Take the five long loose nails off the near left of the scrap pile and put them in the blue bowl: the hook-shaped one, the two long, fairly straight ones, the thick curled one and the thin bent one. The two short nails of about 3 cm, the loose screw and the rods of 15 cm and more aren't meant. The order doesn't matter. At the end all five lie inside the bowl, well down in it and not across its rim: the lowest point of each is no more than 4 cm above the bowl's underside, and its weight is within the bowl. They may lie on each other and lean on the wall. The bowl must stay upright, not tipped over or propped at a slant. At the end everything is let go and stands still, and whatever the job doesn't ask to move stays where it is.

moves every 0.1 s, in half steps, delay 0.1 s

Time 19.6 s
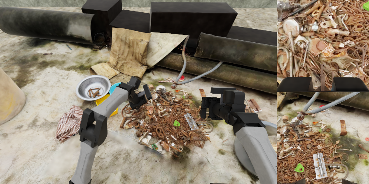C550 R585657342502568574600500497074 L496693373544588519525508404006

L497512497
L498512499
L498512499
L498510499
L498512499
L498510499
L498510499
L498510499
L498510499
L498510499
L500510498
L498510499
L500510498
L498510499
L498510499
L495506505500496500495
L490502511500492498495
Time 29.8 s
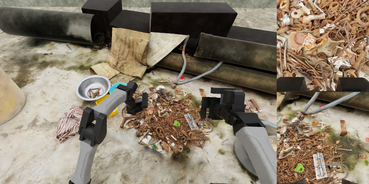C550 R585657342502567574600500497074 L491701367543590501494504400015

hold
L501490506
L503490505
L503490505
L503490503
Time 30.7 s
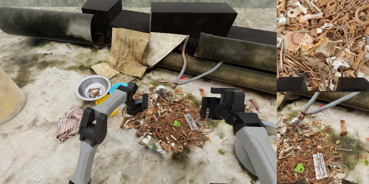C550 R585657342502567574600500497074 L491702367543590501493504400015

L498492500
L498492500
L500492500
L500492500
L500492500
L498494500
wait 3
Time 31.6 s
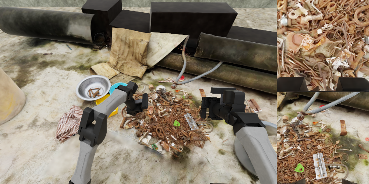C550 R585657342502567574600500497074 L491701367544590501493504400016

hold
L501506498496500501500
L501512496
L501512496
L499518496494500501500
L499524494493500504500
L499524496493500504500
L499528496493500504500
L497534497493500504500
L498534499493500504500
L497540497491500504500
L497546495489500505500
L497550495489500505500
L498554492487500505500
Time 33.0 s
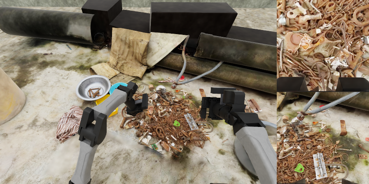C550 R585657342502567574600500497074 L491701366543590500493503400016

L498558492487500507500
L496556493487500507500
L496556493487500507500
L494556493487500507500
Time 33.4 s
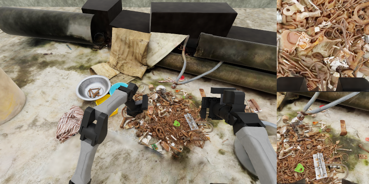C550 R585657342502567574600500497074 L491704366543590498493501400016

L494554493487500507500
L494554493487500507500
L494556491487500507500
L494560491487500507500
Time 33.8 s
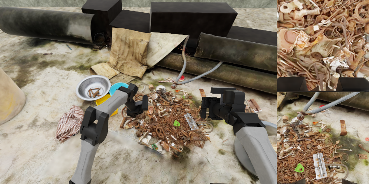C550 R585657342502567574600500497074 L491706365542591497493500400016

L493566489485500508500
L500500500500500500500
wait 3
L500504500498500500485
L500504500498500500485
hold
hold
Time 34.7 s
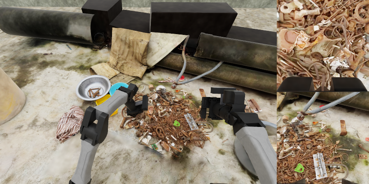C550 R585657342502567574600500497074 L491706365542591497493500400004

hold
L503488505504500499497
L505470511507500496497
L506446517513500495497
L510420522519500491497
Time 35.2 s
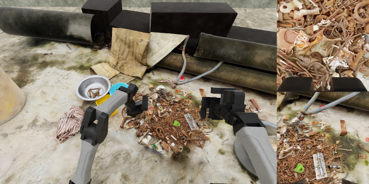C550 R585657342502567574600500497074 L490705365542591497493500400004

L512422524520500491497
L511434522519500491497
L506456517513500495497
L506472515509500496497
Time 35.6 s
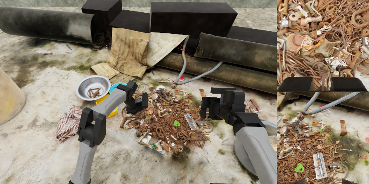C550 R585657342502567574600500497074 L491699366544590501493505400004

L505476513507500496497
L505476513507500496497
L505478511507500496497
L504484507
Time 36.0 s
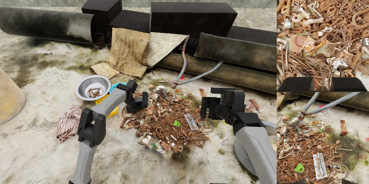C550 R585657342502567574600500497074 L491697367545589503493506400004

L503488505
L503492503
L502496501
hold
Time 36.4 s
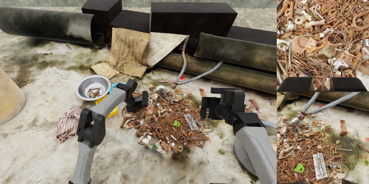C550 R585657342502567574600500497074 L492696368546589504493508401004

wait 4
L495498505500496500497
L492496510500492498497
L487486522501480496497
L479478534500468492497
L467470543500456490497
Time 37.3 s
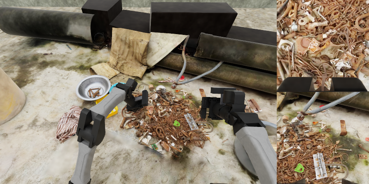C550 R585657342502567574600500497074 L492695370547588507497510401004

L462466546499450488497
L462466546499448486497
L462470546499446486497
L462476546497446488497
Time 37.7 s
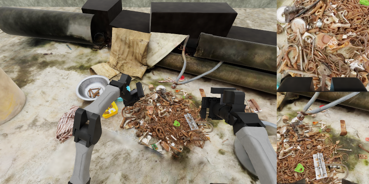C550 R585657342502567574600500497074 L487689378550584521520512403004

L457482545495444489497
L456488548495444489497
L453492551495444489497
L449496553495442489497
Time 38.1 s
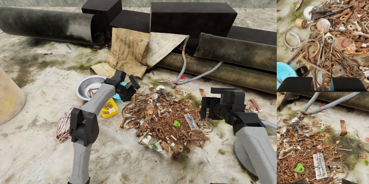C550 R585657342502567574600500497074 L481685386550579535545511411004

L450504555495442489497
L450516555493442489497
L450526555491444488497
L449542560491444488497
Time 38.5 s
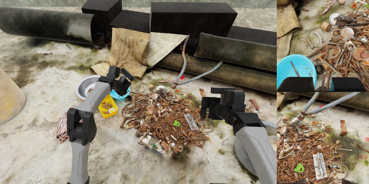C550 R585657342502567574600500497074 L475679395545574551567510427004

L447560562487442489497
L449592562483446490497
L451610563484450492497
L459610553484460494497
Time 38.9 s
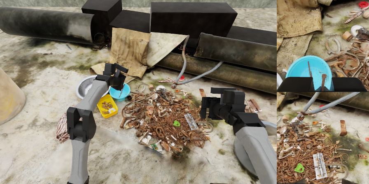C550 R585657342502567574600500497074 L468680407535568564585505448004

L467614541483470496497
L475608533485480499497
L482602527488486501497
L484598520488490501497
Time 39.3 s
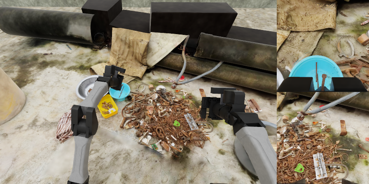C550 R585657342502567574600500497074 L465688412531569565590501456004

L483592514488492503497
L482584511488492503497
L484580510488492503497
L484578510488492503497
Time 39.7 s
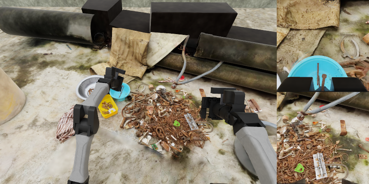C550 R585657342502567574600500497074 L465693415530569566590501457004

L485578508488494503497
L485580506488494503497
L483582506488494503497
L484578504488494503514
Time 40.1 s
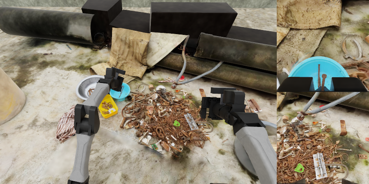C550 R585657342502567574600500497074 L464696416530569566591501457004

L486574501488494503512
L487570499488494503511
L487568497488494503500
L487568497488494503500
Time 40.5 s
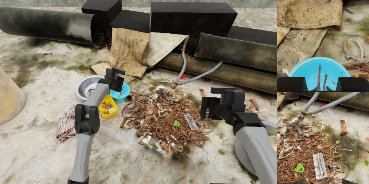C550 R585657342502567574600500497074 L464696417530568566591501458015

L486570495486494503500
L488566493486494503500
L490546494490496502500
L495516497
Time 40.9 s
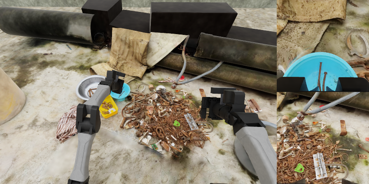C550 R585657342502567574600500497074 L463705416528572563591500459015

L498496499
L500494498
L500494500
L502494500
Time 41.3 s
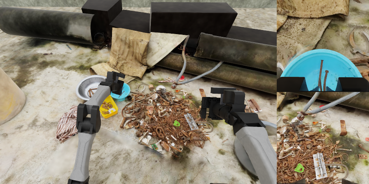C550 R585657342502567574600500497074 L463706416528573563592500460015

L500492502
L500492502
L500492502
L500494502
L500494502
L500494502
L500494502
L500494502
L500494502
L500494502
L500496502
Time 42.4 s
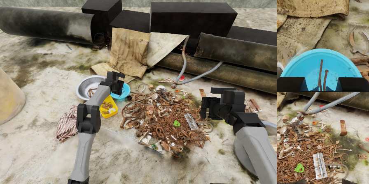C550 R585657342502567574600500497074 L463705416528573563592500460015

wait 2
L500484502504500499500
L501470504
L501440504512500499500
L502408508518500498500
L514384482514506499500
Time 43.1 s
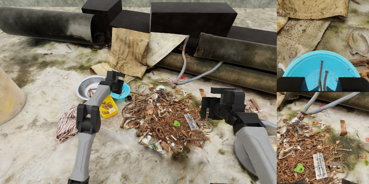C550 R585657342502567574600500497074 L463703417528572564592500460015

L528370452509510502500
L543404430503518505500
L557450420500526508500
L569498411493532512500
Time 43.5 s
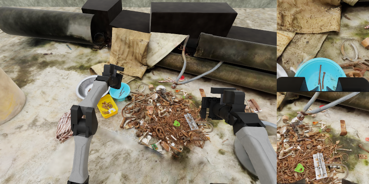C550 R585657342502567574600500497074 L464684412530567568591503458015

L553526432490526511500
L549528431490526511500
L548518425492528510500
L555506415495534512500
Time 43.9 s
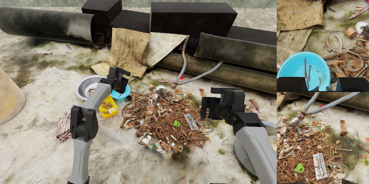C550 R585657342502567574600500497074 L472687402533572561585505448015

L550494434498528507500
L553496432498530507500
L551506422496532507500
L556514408492534510500
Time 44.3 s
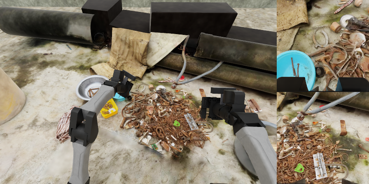C550 R585657342502567574600500497074 L479686394537574556578508438015

L548512427494528508500
L548508427496530507500
L547510421494530510500
L552512409492534510500
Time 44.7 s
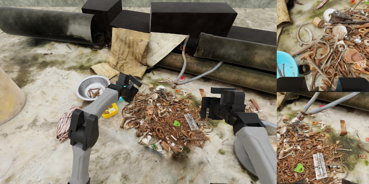C550 R585657342502567574600500497074 L486687385540577549569509428015

L544508428496528507500
L544510426496528507500
L542512420494530510500
L550514408492532510500
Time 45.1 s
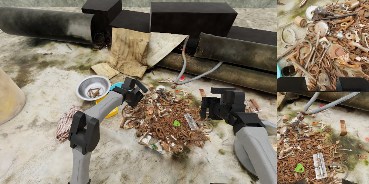C550 R585657342502567574600500497074 L493689374543580541558510419015

L542510426494528508500
L538514427494526508500
L535520424492526510500
L536524417491528513500
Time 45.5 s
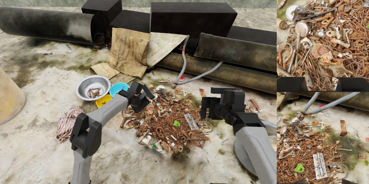C550 R585657342502567574600500497074 L500690367544583534549510413015

L534522428492526510500
L521528443494518508500
L506538457492512508500
L501544461490510509500
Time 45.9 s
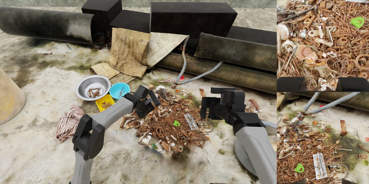C550 R585657342502567574600500497074 L505693358544586527540509409015

L504542464492510508500
L503546462490510511500
L502550465488508511500
L500552467488508511500
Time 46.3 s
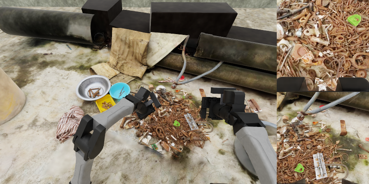C550 R585657342502567574600500497074 L507693357544586526538508408015

L497558470488506511500
L497562470488506511500
L495560470488506511500
L495556470488506511500
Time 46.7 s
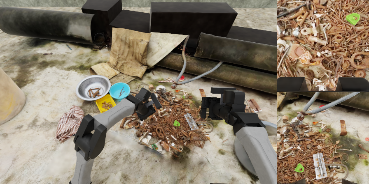C550 R585657342502567574600500497074 L507695356543587524537507408015

L495552472490506511500
L496548474490506509500
L496546474490506509500
L496546474490506509500
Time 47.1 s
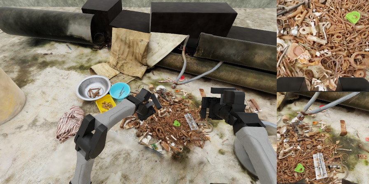C550 R585657342502567574600500497074 L507696356543587524537507407015

L496540476492504508500
L496526484495504505500
L499508494
hold
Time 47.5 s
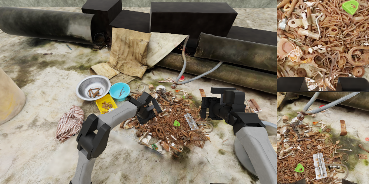C550 R585657342502567574600500497074 L506702352540590519535504406015

L500496502
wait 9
L500504500
L500510500498500500500
L500510498
L500516498496500501500
L497522497495500503500
L498520499
L497522497
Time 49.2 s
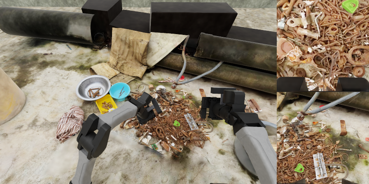C550 R585657342502567574600500497074 L506703352539590518534504406015

L498522499495500503500
L500518498
L498522499
L500520498497500503500
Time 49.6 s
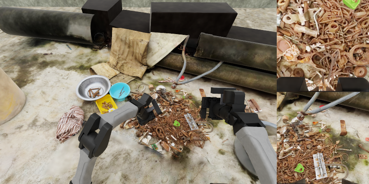C550 R585657342502567574600500497074 L506705352538591517534503406015

L500514498
L498520499496500501500
L497524497495500503500
L497526497495500503500
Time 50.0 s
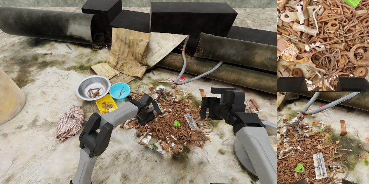C550 R585657342502567574600500497074 L506706351537591516534502406015

L497530497493500504500
L497536495493500504500
L500500500500500500500
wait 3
L500502500500500500485
L500502500500500500485
L501504498
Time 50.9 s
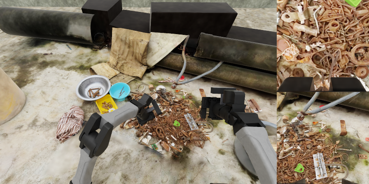C550 R585657342502567574600500497074 L506706352537591517534503406003

L500504498
L500504498
L504486501501500498498
L507470504505500495498
L511444512510500491498
L514418517515500486498
L516420517515500486498
L516422517515500486498
L514434517514500488498
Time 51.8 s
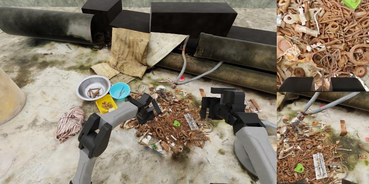C550 R585657342502567574600500497074 L506704352538591518534504406003

L514442515512500489498
L514444515510500489498
L513444513510500489498
L512450514510500491498
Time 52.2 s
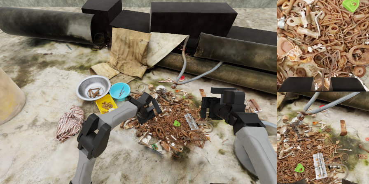C550 R585657342502567574600500497074 L507701353540590519534505406003

L509464510509500494498
L503484505
hold
L500508498
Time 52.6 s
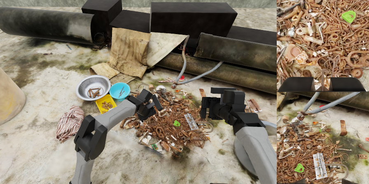C550 R585657342502567574600500497074 L508695354543587523534508406003

L500508498
L500508498
L500508498
L500508498
L500508498
L500508498
L500508498
L500508498
L498508499
L498508499
L498508499
L498508499
L498508499
L498508499
L490502509498496500498
L481498517500492498498
L464488539501482496498
L450478557502474491498
L447474560502472491498
L448464564505470488498
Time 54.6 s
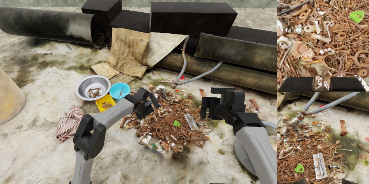C550 R585657342502567574600500497074 L502695360542587527543508410003

L454454567507470488498
L454446573509468486498
L448444583511466485498
L443450586511466485498
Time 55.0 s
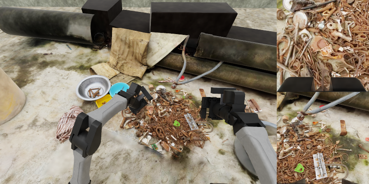C550 R585657342502567574600500497074 L495692367541585534554507416003

L444456583509466486498
L444468582507468488498
L444480582507468488498
L441492580505470488498
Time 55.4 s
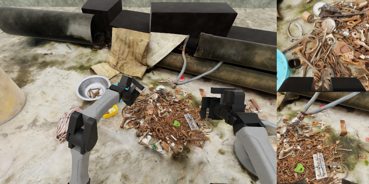C550 R585657342502567574600500497074 L486686379540580545568507427003

L437494579503470489498
L437494581503470489498
L440490582505470488498
L440492582507470488498
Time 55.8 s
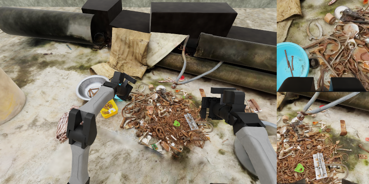C550 R585657342502567574600500497074 L477687390536578552578505438003

L439494581507470488498
L437498579505470488498
L441514578504474491498
L447528577504476491498
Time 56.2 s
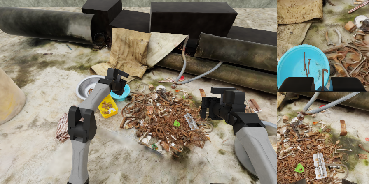C550 R585657342502567574600500497074 L468687401532574559586502449003

L451540571502480493498
L464548556501484494498
L472546546503490495498
L480538536503494497498
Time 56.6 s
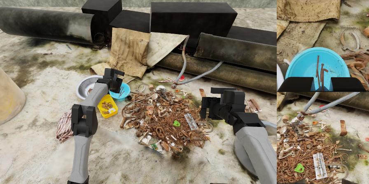C550 R585657342502567574600500497074 L462696410529573562590501457003

L483528531501496498498
L484522528
L484514527503496497498
L483512523
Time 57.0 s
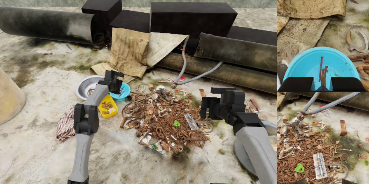C550 R585657342502567574600500497074 L461702413528573562591501458003

L484510520
L484514518
L486518518
L486518518
